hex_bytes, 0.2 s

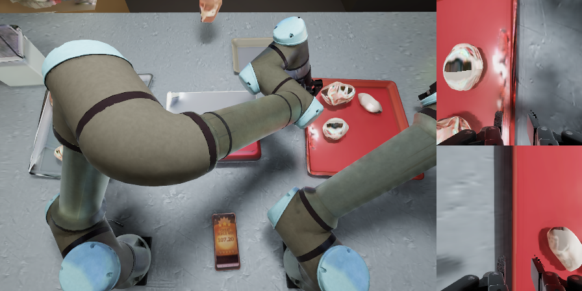R 774 669 472, -44 90 3, -90 -44 7, 31. L 300 644 444, 42 91 -3, -90 42 8, 30. Camera 767, -1 92 39, 100 1 0

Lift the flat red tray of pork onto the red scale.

800800800800800800A767EB7F889380E80A803A88
